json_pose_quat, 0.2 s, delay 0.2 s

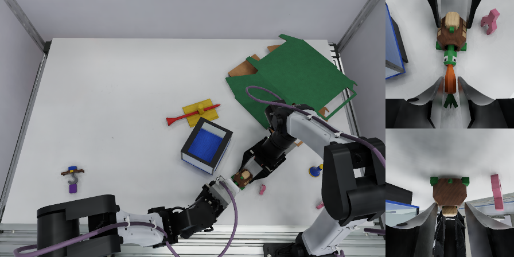R 229 -177 44, -28 31 -91, -76 -64 1, 41. L 165 -96 33, 61 -68 -42, -75 -67 0, 16. Camera 1 -7 860, 42 0 -91, 1 -100 0
{"right": {"position": [0.229, -0.177, 0.044], "rotation": [0.086, -0.885, 0.413, 0.196], "gripper": 0.041}, "left": {"position": [0.165, -0.096, 0.033], "rotation": [0.218, 0.768, -0.345, 0.493], "gripper": 0.016}}

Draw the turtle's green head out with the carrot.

{"right": {"position": [0.230, -0.177, 0.049], "rotation": [0.092, -0.885, 0.414, 0.191], "gripper": 0.042}, "left": {"position": [0.159, -0.090, 0.028], "rotation": [0.215, 0.772, -0.352, 0.484], "gripper": 0.000}}
